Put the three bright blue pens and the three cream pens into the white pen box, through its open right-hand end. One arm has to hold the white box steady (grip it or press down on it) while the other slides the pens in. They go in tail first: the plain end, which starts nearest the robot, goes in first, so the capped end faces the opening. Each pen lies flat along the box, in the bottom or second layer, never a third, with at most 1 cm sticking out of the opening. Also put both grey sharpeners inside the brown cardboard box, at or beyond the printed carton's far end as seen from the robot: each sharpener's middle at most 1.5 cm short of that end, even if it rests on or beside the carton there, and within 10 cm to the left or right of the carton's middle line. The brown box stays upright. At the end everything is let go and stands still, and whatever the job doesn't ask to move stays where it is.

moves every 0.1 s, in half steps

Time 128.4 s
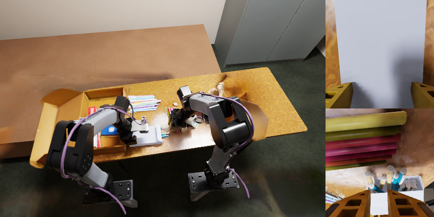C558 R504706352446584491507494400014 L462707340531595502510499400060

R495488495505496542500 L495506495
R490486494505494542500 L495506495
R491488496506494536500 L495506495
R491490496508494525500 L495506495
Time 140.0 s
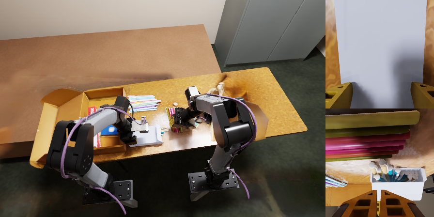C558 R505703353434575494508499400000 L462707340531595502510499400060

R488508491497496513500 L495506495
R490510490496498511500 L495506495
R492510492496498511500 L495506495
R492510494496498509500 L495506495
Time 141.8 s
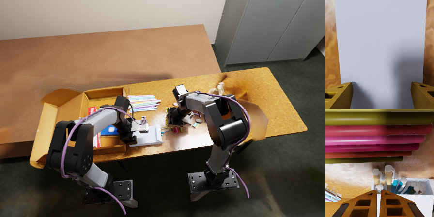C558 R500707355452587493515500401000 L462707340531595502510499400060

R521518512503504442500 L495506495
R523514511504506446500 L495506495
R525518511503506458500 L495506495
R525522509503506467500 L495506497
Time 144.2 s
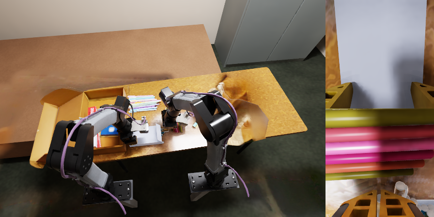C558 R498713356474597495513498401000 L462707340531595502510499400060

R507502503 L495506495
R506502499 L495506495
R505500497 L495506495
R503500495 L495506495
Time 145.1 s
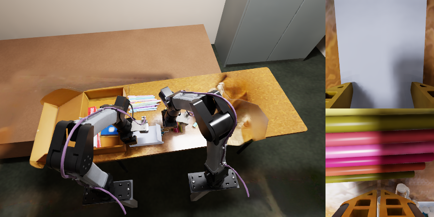C558 R499714356476597495512498401000 L462707340531595502510499400060

L495506495
L495506495
L495506495
R491500498499500506500 L495506495
R483500496500502510500 L495506495
R474500494499504513500 L495506495
R467500491499504515500 L495506495
R459500491500502516500 L495506495
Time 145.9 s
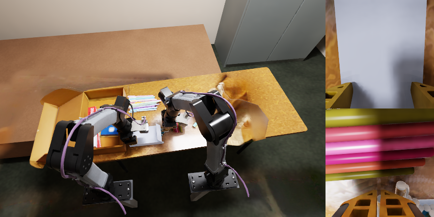C558 R497714356475597495510498401000 L462707340531595502510499400060

R457500489500502516500 L495506497
R466500493499502515500 L495506497
R474502496501500512500 L495506495
R481502496500500510500 L495506495
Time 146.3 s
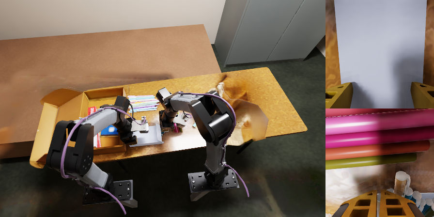C558 R494713355472596495510498400000 L462707340531595502510499400060

R483502496500500510500 L495506495
R495494497500498508500 L495506497
R505486497499498506500 L495506495
R517474494502494500516 L495506495
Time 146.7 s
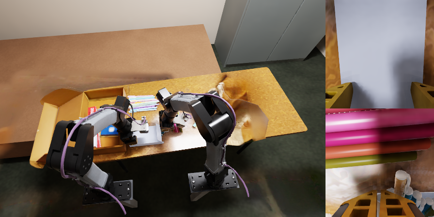C558 R494713355471596495510498400002 L462707340531595502510499400060

R526462488501492496516 L495506495
R529464483503492495512 L495506495
R529472483503494495500 L495506495
R525484484503496497500 L495506495
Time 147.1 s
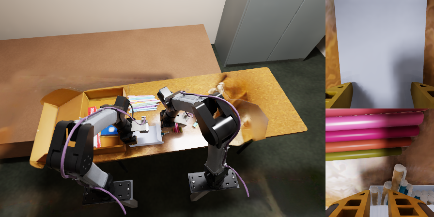C558 R496710353472596494512498401015 L462707340531595502510499400060

R529494483 L495506495
R529494483 L495506495
R524490488503498495500 L495506495
R518488496505498497500 L495506495
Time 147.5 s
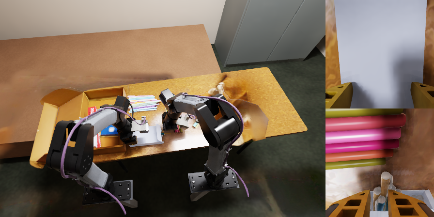C558 R498711350473596493512496401015 L462707340531595502510499400060

R514488499505498497500 L495506497
R514490499505498497500 L495506495
R514490499 L495506495
R512490499 L495506495
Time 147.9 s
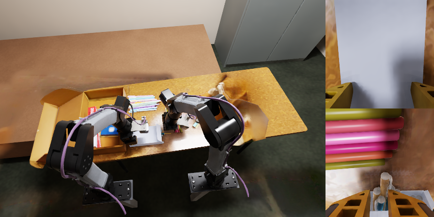C558 R499710350474596494512497401015 L462707340531595502510499400060

R510490500 L495506495
R508496500 L495506495
R506500499 L495506497
R504502499 L495506495
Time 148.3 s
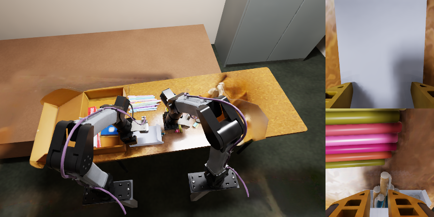C558 R500709350474597495513499401015 L462707340531595502510499400060

L495506495
L495506495
L495506495
L495506495
R514502497501494494484 L495506495
R527502494501490487484 L495506495
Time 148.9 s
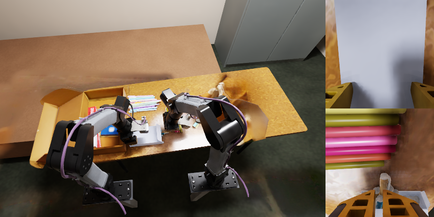C558 R501709350476597495514498401002 L462707340531595502510499400060

R533506492503488485500 L495506495
R533510492502488483500 L495506495
R523516495503490485500 L495506497
R514520499503492487500 L495506495
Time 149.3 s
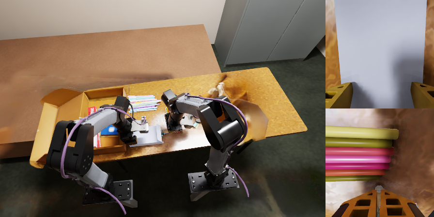C558 R505710349483598495519498402000 L462707340531595502510499400060

R508518498502494491500 L495506495
R502514500501496494500 L495506495
R494514501 L495506495
R486516501 L495506495
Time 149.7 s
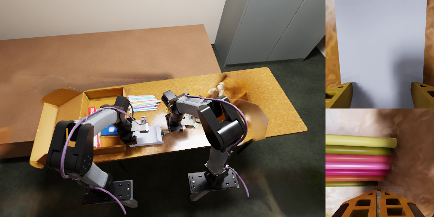C558 R506711349485599496520499402000 L462707340531595502510499400060

R477518499499500504500 L495506495
R469518501498502509500 L495506497
R462518503495506515514 L495506495
R455518502494510520507 L495506495
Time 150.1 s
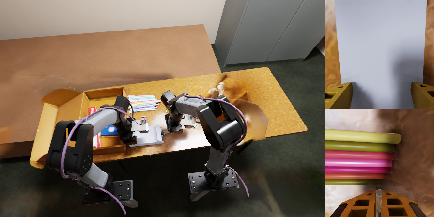C558 R505711350484599497519500402006 L462707340531595502510499400060

R451518501493510522500 L495506495
R449516501493508524500 L495506495
R445516500493508522500 L495506497
R444514498494506520500 L495506495
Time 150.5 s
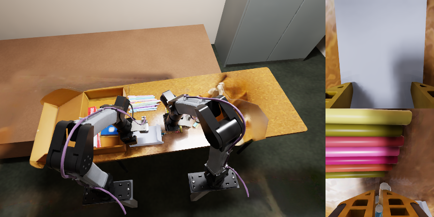C558 R501712350476597496516500401004 L462707340531595502510499400060

R441514495494506518500 L495506495
R439512495494506518500 L495506497
R451512499495506515500 L495506497
R461512501495504513500 L495506495
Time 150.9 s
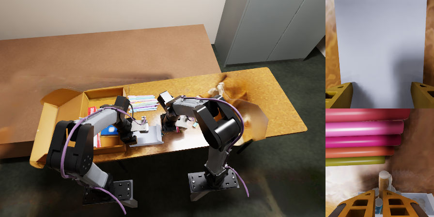C558 R496712350472596496514500401004 L462707340531595502510499400060

R467512499496504511500 L495506495
R471512500496502509500 L495506495
R485506499495500507500 L495506497
R498500498495500505500 L495506497
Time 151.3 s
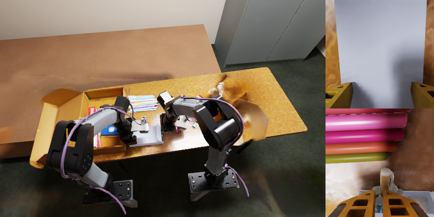C558 R496712350471596496513500401004 L462707340531595502510499400060

R513496495498496498500 L495506495
R526492488499492494500 L495506495
R530496477498490492500 L495506495
R533500466498490492500 L495506495
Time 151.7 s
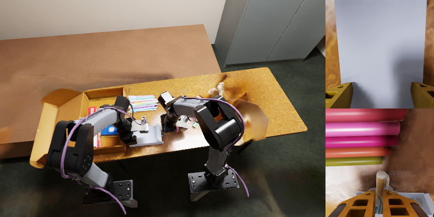C558 R497712348472596495516499401004 L462707340531595502510499400060

R524506470499492494500 L495506495
R516514480499494494500 L495506495
R510514490499496494500 L495506497
R509512494499496496500 L495506497
